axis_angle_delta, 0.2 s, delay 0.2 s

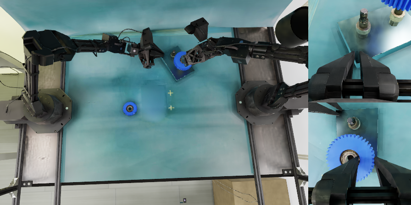R 200 -163 110, 26 33 -91, 48 -86 -17, 23. L 253 -46 38, 5 -86 -50, -100 -6 0, 6. Camera -158 9 884, 20 -1 -98, -4 -100 0

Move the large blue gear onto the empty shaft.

right position: -0.4 0.1 -0.4; rotation: -0.71 0.52 0.48 0.9; gripper: 0.0
left position: -0.6 0.2 -1.0; rotation: 0.95 0.27 -0.14 1.6; gripper: 0.5
